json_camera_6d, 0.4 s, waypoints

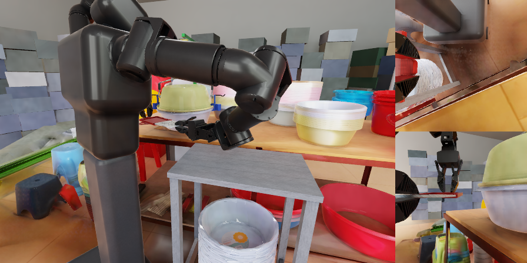R -88 -27 890, -70 -15 69, 3 97 25, 4. L -279 -87 1071, 14 98 13, 71 -20 68, 24. Camera 360, 0 -96 -28
{"right": {"position": [-0.088, -0.027, 0.890], "rotation": [0.711, -0.195, 0.676, 0.032, 0.969, 0.246], "gripper": 0.004}, "left": {"position": [-0.279, -0.087, 1.071], "rotation": [-0.694, 0.004, 0.720, 0.705, -0.196, 0.682], "gripper": 0.024}}

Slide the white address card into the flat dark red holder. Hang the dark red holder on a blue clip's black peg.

{"right": {"position": [-0.138, -0.036, 0.938], "rotation": [0.712, -0.187, 0.677, 0.000, 0.964, 0.266], "gripper": 0.000}, "left": {"position": [-0.279, -0.087, 1.071], "rotation": [-0.694, 0.006, 0.720, 0.705, -0.195, 0.681], "gripper": 0.000}}
